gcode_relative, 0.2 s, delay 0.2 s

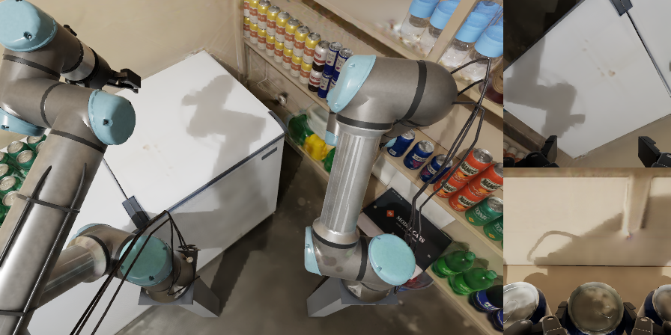R 638 -426 107, 46 -61 -64, -80 -60 0, 60. L 372 371 470, 50 2 -87, -1 100 1, 87. Camera -179 22 977, 52 2 -85, 0 -100 -2

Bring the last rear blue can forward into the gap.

T1 G91 G1 X-5.4 Y7.8 Z5.6 A0.1 B0.6 C0.0 S75.5
T2 G91 G1 X0.0 Y0.0 Z0.0 A0.0 B0.0 C0.0 S87.5
